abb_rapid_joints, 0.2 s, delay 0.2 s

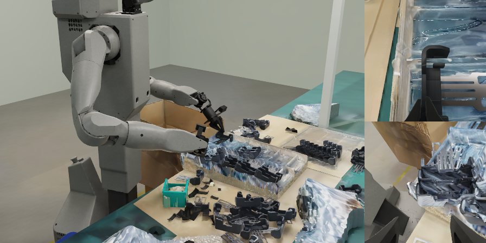R joints -35 -51 64 94 -34 -10 70, 420 -87 150, -40 79 -47, 91 28 -30, 49. L joints -23 36 -2 -116 30 41 1, 462 296 102, 69 -21 -69, -30 -95 -1, 5. Camera 957 -1721 909, -32 88 -34, 94 34 0
T_ROB_R: MoveAbsJ [-35.2,-50.6,64.0,93.8,-34.4,-10.2,70.4], vmax, fine, tool0;
T_ROB_R: g_MoveTo 48.7;
T_ROB_L: MoveAbsJ [-23.3,35.6,-2.2,-115.7,29.8,40.7,1.1], vmax, fine, tool0;
T_ROB_L: g_MoveTo 4.7;

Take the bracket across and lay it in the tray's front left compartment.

T_ROB_R: g_MoveTo 50.2;
T_ROB_L: MoveAbsJ [-23.3,35.6,-2.2,-115.7,29.8,40.6,1.1], vmax, fine, tool0;
T_ROB_L: g_MoveTo 21.6;
